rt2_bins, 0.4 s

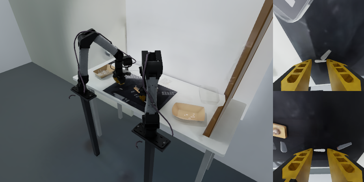R 216 -106 12, -2 -1 -100, 1 -100 1, 34. L 256 193 12, -2 1 -100, -13 -99 -1, 35. Camera -539 -682 777, 61 54 -58, 66 -75 -1

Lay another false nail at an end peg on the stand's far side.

0 128 128 129 128 128 128 164 128 128 128 128 127 127 195
